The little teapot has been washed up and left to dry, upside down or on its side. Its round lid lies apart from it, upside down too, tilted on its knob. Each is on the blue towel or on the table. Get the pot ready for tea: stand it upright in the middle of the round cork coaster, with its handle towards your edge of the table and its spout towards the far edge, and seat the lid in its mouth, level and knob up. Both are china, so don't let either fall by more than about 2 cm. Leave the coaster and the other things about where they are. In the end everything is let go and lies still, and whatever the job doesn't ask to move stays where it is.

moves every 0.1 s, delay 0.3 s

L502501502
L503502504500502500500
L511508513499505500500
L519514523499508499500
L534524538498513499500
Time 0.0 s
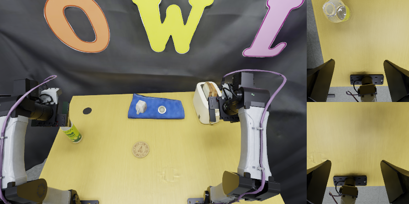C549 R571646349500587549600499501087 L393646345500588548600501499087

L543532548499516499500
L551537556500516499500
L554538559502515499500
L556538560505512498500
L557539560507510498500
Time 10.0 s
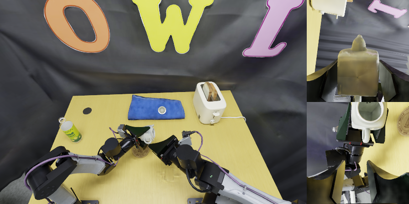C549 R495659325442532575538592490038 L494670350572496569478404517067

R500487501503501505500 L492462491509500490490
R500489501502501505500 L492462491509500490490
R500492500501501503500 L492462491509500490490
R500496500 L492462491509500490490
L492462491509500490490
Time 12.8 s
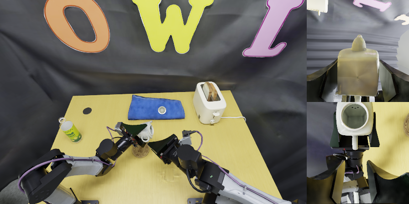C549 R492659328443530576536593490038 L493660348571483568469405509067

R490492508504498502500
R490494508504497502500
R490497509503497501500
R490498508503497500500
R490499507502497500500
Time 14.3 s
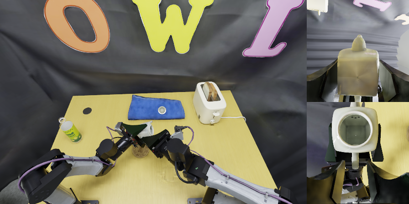C549 R487659334443528577535593492038 L493660347571483568469405508067

R497501501
R497501501
R497501501
R497501501
R497501501
R497501501
R497502501
R497502500
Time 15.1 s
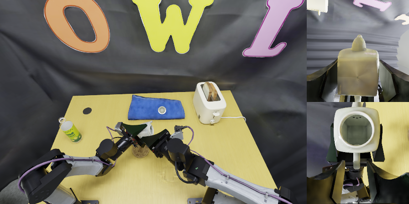C549 R487659334443527577535593493038 L493660347571483568469405508067

R498502500
R499502500
R500502500
R500502500
R500502500
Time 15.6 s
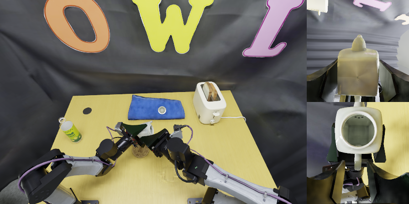C549 R486659334441527576535593495038 L493660347571483568469405508067

R500502500
R500502500
R500502500
R500502500499500500462
R500502500500500500462
R500502500500500500480
R499500500500500501491 L500502500
R499499500500500501491 L500502500
R499500500500500501491 L500502499
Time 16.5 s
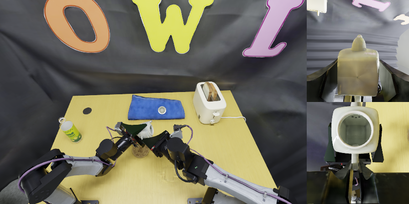C549 R486659334441528576537593495010 L492659348571482568469405508067

L501502499
L501502500
L500502500
L500502500
L500502499
L501502499
L501502500
L500502500
L500502500
L501502499499500501521
L501502499499500500521
L501502499499500501519
R501497499 L500504500
R501495499 L500505501
R501495499 L500505501
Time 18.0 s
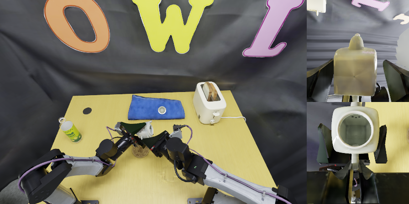C549 R486661334442528576537593494010 L493658347571481568468406507086

R501495499 L500505501
R501495499 L500505501
R501495499 L500505501
R501495499 L496506498
R501495499 L493507494
R501496499 L484509485
R500497500 L477512479
L471513476498499502500
L468513477499499503500
R499503501499501498491 L469514494500495508500
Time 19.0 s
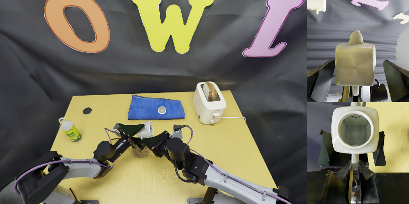C549 R486660334441527576536593495010 L487661342571483568469405508086

R499505501499501496491 L473516509501491513500
R498515503499501489491 L477520532501485523500
R496524505499500483491 L481527545499482531500
R495537506498500472491 L482523556499481538500
R497544507499500464491 L482517559500482542500
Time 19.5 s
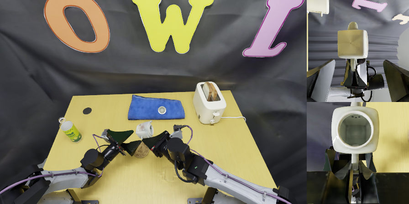C549 R486661334442529576538592494010 L477662342565487574478402502086

R500547508500500458491 L478519557499487544500
R505552507501500453491 L475523553497491545500
R510554507501499450491 L475528543494496540500
R514553506502499448491 L479535534491500535500
R518549507502498448491 L487538519490503526500
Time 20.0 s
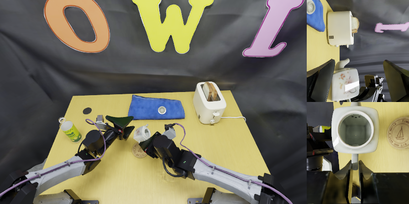C549 R481674335452549573566575494010 L469660364550504586516401495086

R520547506503498447491 L493533509491505518500
R523543505503498452491 L499525501493505511500
R526539504503498455491 L500516501495504506500
R528532504503499463491 L501511502496503504500
R526525504503499469491 L501508503497503503500
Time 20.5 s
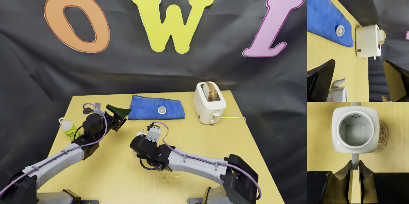C549 R479691337477567571594533499010 L463666372544522587544410500086

R524517503504500476491 L501508503497502502500
R522511503503500481491 L500507503497502502500
R520507502503501484491 L500507503497502501500
R520506502503501485491 L500507503497502501500
R519506502503501485491 L500507503497502501500
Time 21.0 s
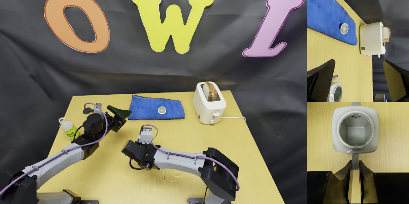C549 R481699337490570571599512501010 L463667372545523586546411500086

R519507502502501485491 L500507504497502501500
R519507502502501485491 L500507504497502501500
R519507501502501485491 L501506503497502501500
R519507501502501485491 L501504502498502501500
R519507501502501485491 L501503502
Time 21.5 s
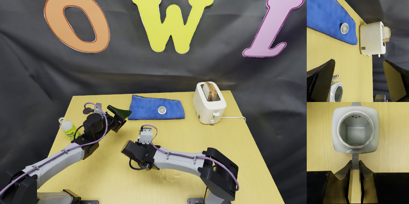C549 R482699337491570571599512502010 L463668372545524586546411501086

R519507501502501485491 L500504502
R519507501502501485491 L500504502
R518506501502501487491 L500504502
R515503501501501490491 L500504502
R512501500501501493491 L500504502
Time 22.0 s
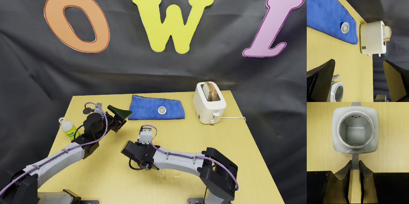C549 R482700338493569572600508502010 L463668372546524586546411501086

R510501500500501494491 L500504502
R509502499500501495491 L501502501
R508502499500501495491
R508502499500501495491
R508502499499501495491
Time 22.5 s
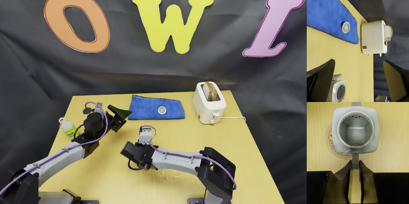C549 R484700338497569573600503501010 L463669372546526585547412502086

R508502499499501496491
R508502499499501496491
R508503499499501496491
R508503499499501496491
R508503499499501496491
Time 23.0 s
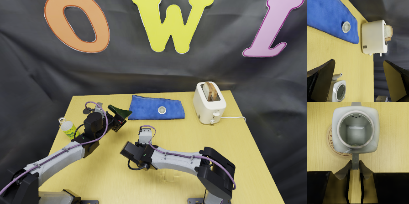C549 R484700338497569573600503501010 L463669373546526585547412502086

R508503499499501496491
R508503499499501496491
R507502499500501496491
R506501500
R503500500
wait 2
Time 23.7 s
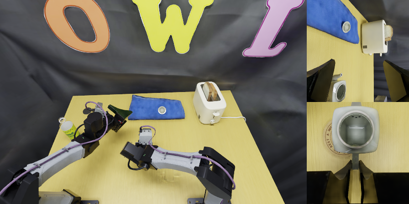C549 R486701338500569572600500501010 L463669373546526585547412502086

hold
hold
R492501500
R483503500500499500491
R484503500
R485504499
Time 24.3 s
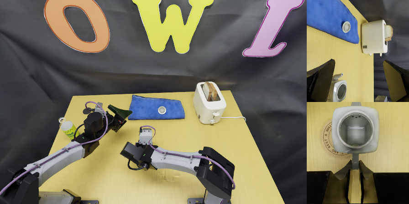C549 R485701338501569573600498501010 L463669373546526585547412502086

R488505500
R486506500500501500491
R490505500
R494506499
R497506500
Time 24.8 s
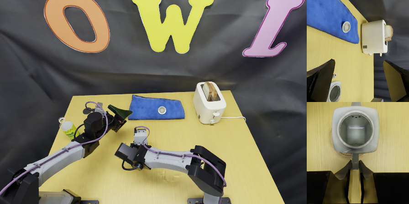C549 R478703338500569573600497503010 L463669373546526585547412502086

R497508500
R495508500
R494508500
R494504501
R494502502
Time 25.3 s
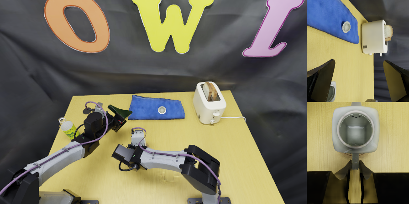C549 R478706338501569572600495502010 L463669373546526585547412502086

R494500502502500503491
R494499502502500503491
R494499502502500503491
R495499502501501503491
R496500502501501503491
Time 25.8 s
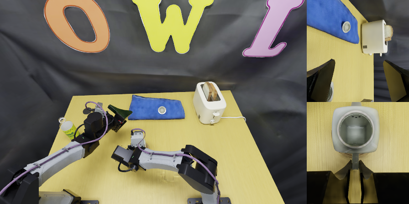C549 R477707338502569572600495503010 L463669373546526585547412502086

R496500502
R496500502
R496500502
R496500502
R496500502
R497500501
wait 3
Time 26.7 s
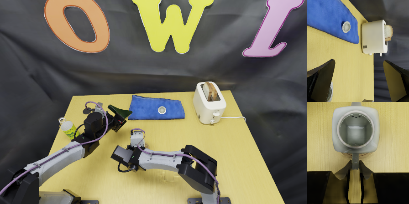C549 R476707338501569573600497502010 L463669373546526585547412502086

R500502500
R500504500
R500507500
R501510500
R503509499
R504508498
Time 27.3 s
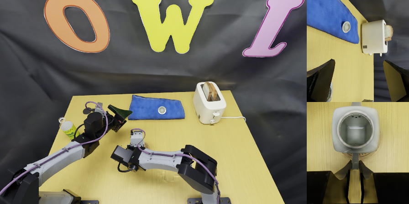C549 R475707338500568573600498502010 L463669373546526585547412502086

R505507498499500498521
R506507498499500498521
R506507497499499498517
R506509496498499498500
R507509495497499497500
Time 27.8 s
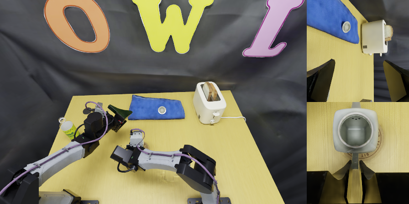C549 R474707339500567574600499501029 L463669373546526585547412502086

R508510494497499496500
R509510494497499496500
R509510494496499496500
R508507491496499496500
R508505490496499496500
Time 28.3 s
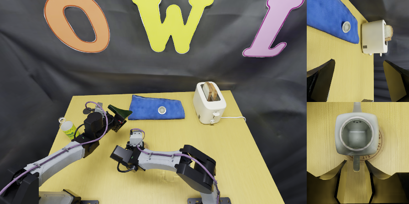C549 R474707340499566575600500501030 L463669373546526585547412502086

R508496485496499496500
R508486480496499496500
R511475482495499497500
R515466485495501498500
R524465504493503498540
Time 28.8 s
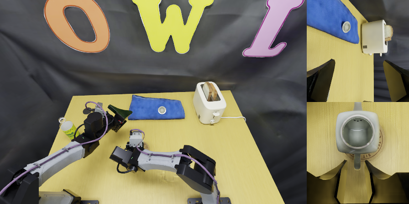C549 R473705337499566575600500501030 L463669373546526585547412502086

R529468519491505498540
R539480541489507496533
R546491555487507494509
R547501561486504492505
R543510561486501491500
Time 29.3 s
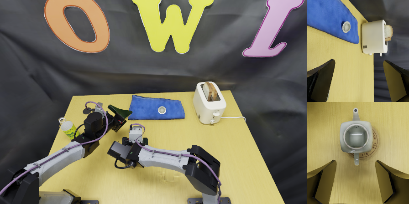C549 R477694344503567574600502494072 L463669373546526585547412502086

R539523560486497490500
R537529559486495491500
R534529562489492495500
R529526567492490500500
R525523566496488504500
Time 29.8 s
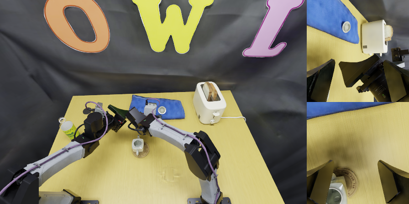C549 R498694378520571567598492480077 L463669373546526585547412502086

R520521565498486506500
R512517552500485507500
R505513542501485507500
R497509524500486506500
R491506514500488505500
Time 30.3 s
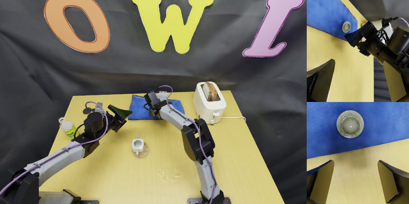C549 R511701402519572567598492482077 L463669373546526585547412502086

R490505507499490505500
R491505503498492504500
R493506502497493504500
R494507501497494504500
R494507501497494504500
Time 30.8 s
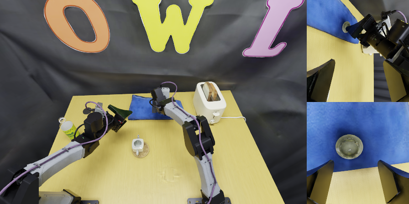C549 R512702409512570570599494489077 L463669373546526585547412502086

R495508500497494503500
R495508500497494503500
R495508500497494503500
R495509499496494504500
R495509499496495504500
R495509499496495504500
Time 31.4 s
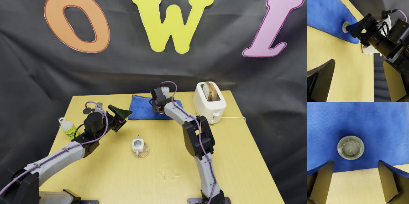C549 R512702409512570570599494489077 L463669373546526585547412502086

R495509499496495503500
R495508499496495503500
R496509499496495503500
R496509499496495503500
R496509498496495503500
R496509498496495503500
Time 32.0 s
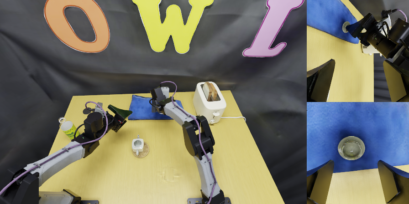C549 R512701409511570570599494490077 L463669373546526585547412502086

R496509498496495503500
R496509498496495503500
R496509498496495503500
R497509498497495503500
R498507499497496502500
R498505499498498502500
R498504498
R498503498
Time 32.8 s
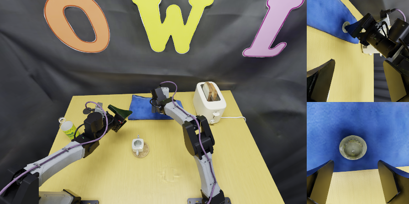C549 R511703409508572569600496493077 L463669373546526585547412502086

R498503498
R499503498
R498504500
R498505502499498501500
R498511508499496501500
R497514515499495502500
R496514518500494502500
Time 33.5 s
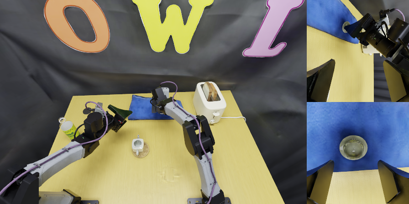C549 R511704409507573568600496494077 L463669373546526585547412502086

R496512518500494502500
R495506512500495502500
R494500508501496502500
R495497505501497502500
R496497503501498502500
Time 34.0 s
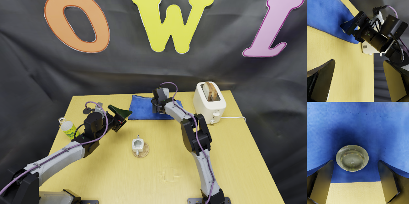C549 R511710414504574567600496498077 L463669373546526585547412502086

R496498503
R497499502
R497499502
R497499502
R497499502
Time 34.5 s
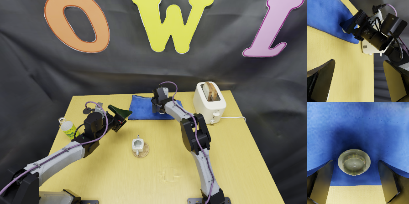C549 R511710415503574568600497499077 L463669373546526585547412502086

R497499502
R497499502
R497499502
R497499502
R498499502
R498499502
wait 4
R501500500500500500460
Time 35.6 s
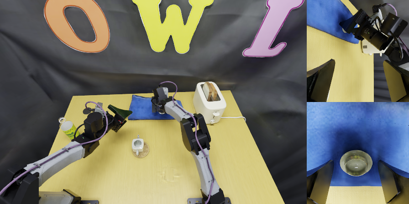C549 R510710415502573568600498500077 L463669373546526585547412502086

R501500500500500500460
R501500500500500500460
R500500500500500500460
R500500500500500500460
R500500500500500500460
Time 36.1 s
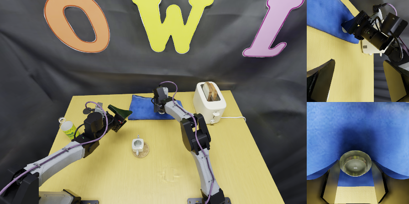C549 R510710415502573568600498500054 L463669373546526585547412502086

hold
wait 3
R500497500 L500501500499500500460
R500494500 L501501500498501500460
R500486500 L503502499494504500471
R499480499500500501490 L506503498490508500494
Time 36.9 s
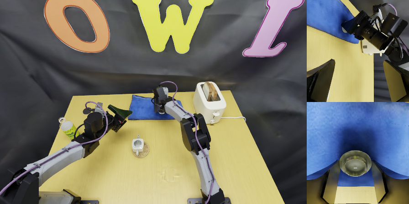C549 R510710415502573568600498500054 L463669373546526585547412502070

R496474494501500503490 L508504495483512499500
R492470490502500506490 L509508490477516498500
R483462483506500512490 L510510482469520496500
R473450478511500518490 L511512474463523495500
R463439470517500526490 L511512466458524494500
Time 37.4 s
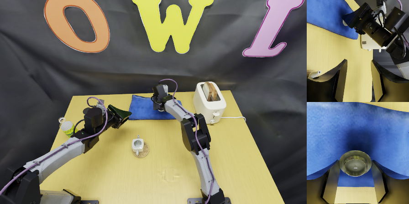C549 R509706417500572570600500501054 L465667373554533578547412505042

R450432467523499533490 L511512458455524493500
R446430458525497538490 L510511452452524492500
R446429454526495540490 L509509449451523491500
R452427447525494542490 L508504448451523490500
R456424442525493544490 L507498447452522489500
